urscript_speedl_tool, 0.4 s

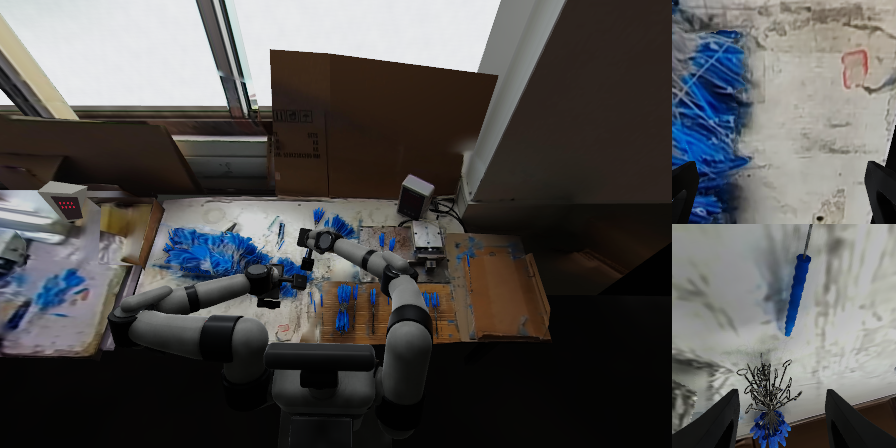R -113 1197 723, -15 85 51, -96 -24 11, 46. L -214 1105 472, -2 100 1, -2 1 -100, 89. Camera 1229, -1 83 55, 100 2 0

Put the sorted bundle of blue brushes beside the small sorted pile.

speedl(in_tool([-0.009, 0.004, -0.128, 0.00, 0.00, 0.00]), a=5) # right
rq_move(124) # right
speedl(in_tool([0.000, 0.000, 0.000, 0.00, 0.00, 0.00]), a=5) # left
rq_move(2) # left
